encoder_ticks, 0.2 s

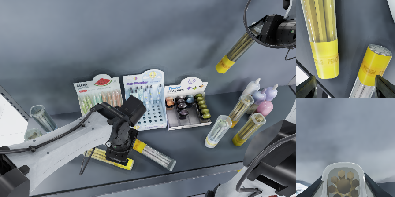R joints -40 97 113 -58 -41 -9, 394 -417 375, 85 15 -50, -3 -95 -33, 38. L joints -45 99 69 -55 0 -108, 228 -1 73, 6 -6 -100, 88 -46 8, 66. Camera -25 -35 708, 58 -10 -81, -17 -99 0
1597,3153,3329,1392,1581,1949,38,1531,3177,2832,1424,2049,820,66

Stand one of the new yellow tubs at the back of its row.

1588,3192,3399,1336,1668,1774,0,1529,3194,2834,1368,2038,811,66
